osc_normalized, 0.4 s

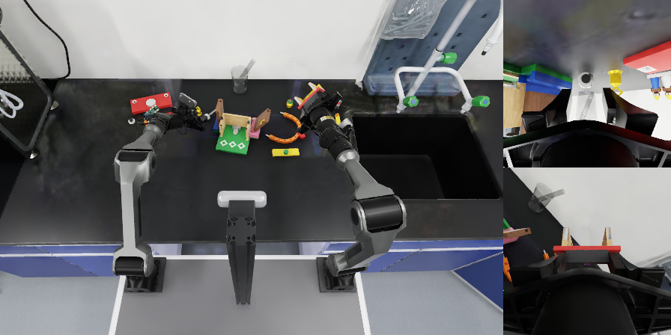R 476 -231 281, 93 9 -36, 33 -65 68, 58. L 610 173 48, 62 -50 -60, 62 78 0, 39. Camera -199 -12 1038, 50 -2 -87, -1 -100 2

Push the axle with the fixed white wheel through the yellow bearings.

[-0.202, 0.132, 0.022, 0.387, 0.218, 0.043, 0.61, 0.000, 0.000, 0.000, 0.000, 0.000, 0.000, 0.07]
